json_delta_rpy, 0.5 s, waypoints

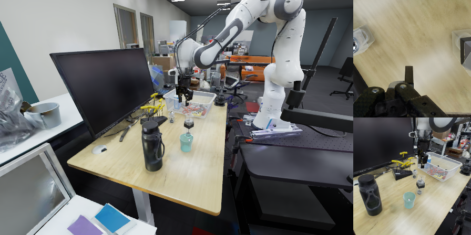R 540 95 199, 0 -2 -100, -71 71 -2, 63. Camera 452 903 531, 14 -87 -47, -99 -16 0

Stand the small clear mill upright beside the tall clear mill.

{"arm": {"position": {"x": 52.5, "y": -47.3, "z": -15.1}, "rotation": {"roll": 0.8, "pitch": 0.7, "yaw": -37.6}, "grip": 0.71}}
